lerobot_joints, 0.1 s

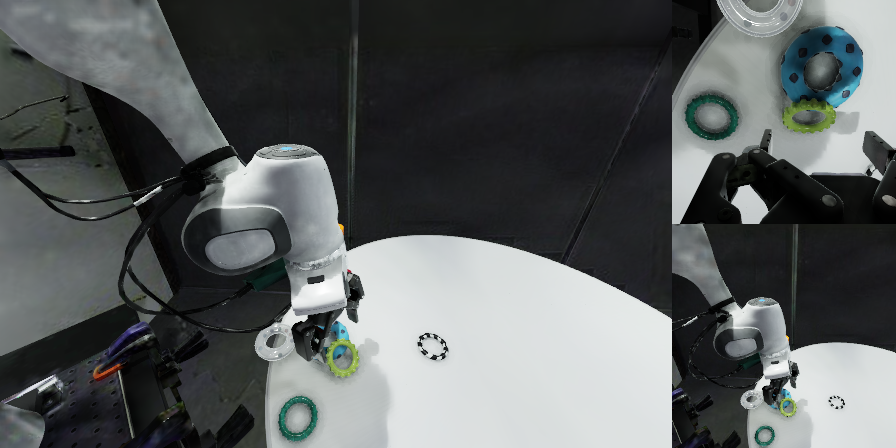R joints -11 17 -10 -144 7 171 57, 461 -201 74, 14 -8 -99, 98 12 13, 88. Camera 254 -417 473, 60 64 -48, 72 -69 -1
{"j1.pos": -11.5, "j2.pos": 16.8, "j3.pos": -10.2, "j4.pos": -144.4, "j5.pos": 7.3, "j6.pos": 170.6, "j7.pos": 56.5, "grip.pos": 100}

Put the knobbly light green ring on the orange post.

{"j1.pos": -11.3, "j2.pos": 18.3, "j3.pos": -10.2, "j4.pos": -143.2, "j5.pos": 8.1, "j6.pos": 171.2, "j7.pos": 57.7, "grip.pos": 100}
